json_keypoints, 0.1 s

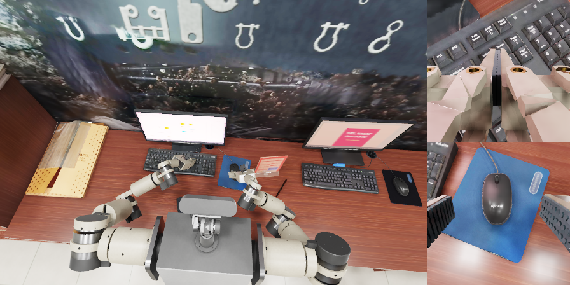R 446 -141 133, 56 13 -82, 23 -97 0, 75. L 533 130 55, 50 -36 -79, -59 -81 0, 0. Camera -84 -19 1308, 52 2 -86, 7 -100 1
{"right": {"points": [379.7, -156.9, 231.6, 435.5, -94.8, 133.3, 457.3, -186.9, 133.0]}, "left": {"points": [473.1, 173.7, 149.3, 526.8, 121.9, 54.8, 538.6, 138.1, 54.7]}}

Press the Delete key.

{"right": {"points": [379.8, -156.9, 231.7, 435.4, -94.3, 133.4, 457.3, -187.4, 133.1]}, "left": {"points": [474.3, 174.6, 140.6, 527.9, 123.1, 45.9, 539.7, 139.2, 45.9]}}
